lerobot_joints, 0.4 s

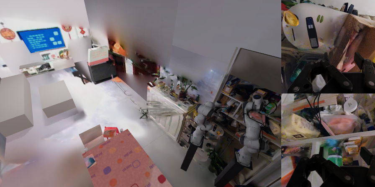R joints -24 -67 25 -122 -1 92 34, 272 -245 640, 47 -46 -75, 68 73 -3, 83. L joints -25 -34 5 -163 6 137 -10, 343 178 221, 13 -4 -99, 27 96 0, 64. Camera -1488 495 1805, 70 38 -61, 48 -88 0
{"right_j1.pos": -24.1, "right_j2.pos": -67.3, "right_j3.pos": 25.3, "right_j4.pos": -121.7, "right_j5.pos": -0.8, "right_j6.pos": 92.0, "right_j7.pos": 34.4, "right_grip.pos": 94, "left_j1.pos": -25.0, "left_j2.pos": -34.1, "left_j3.pos": 4.7, "left_j4.pos": -163.1, "left_j5.pos": 5.5, "left_j6.pos": 137.3, "left_j7.pos": -10.1, "left_grip.pos": 72}

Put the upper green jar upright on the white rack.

{"right_j1.pos": -32.1, "right_j2.pos": -62.6, "right_j3.pos": 27.2, "right_j4.pos": -117.0, "right_j5.pos": -4.6, "right_j6.pos": 97.3, "right_j7.pos": 38.0, "right_grip.pos": 95, "left_j1.pos": -25.0, "left_j2.pos": -33.3, "left_j3.pos": 4.7, "left_j4.pos": -162.7, "left_j5.pos": 5.6, "left_j6.pos": 137.4, "left_j7.pos": -10.2, "left_grip.pos": 73}
